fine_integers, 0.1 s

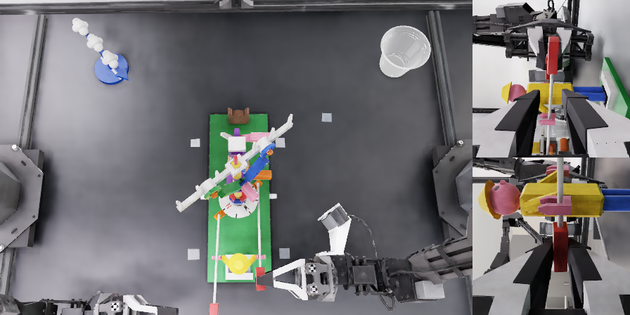R -156 -42 90, -1 100 3, 0 3 -100, 10. L -196 109 90, 3 -100 1, -2 -1 -100, 18. Camera -156 -7 800, 29 1 -96, -1 -100 -1
-15562,-4209,8976,-15422,-112,66,953,-19562,10889,8974,-596,21986,-22294,1769

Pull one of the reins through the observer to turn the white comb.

-15504,-4166,8949,-15377,-103,62,0,-19550,10870,8976,-591,22012,-22276,1910
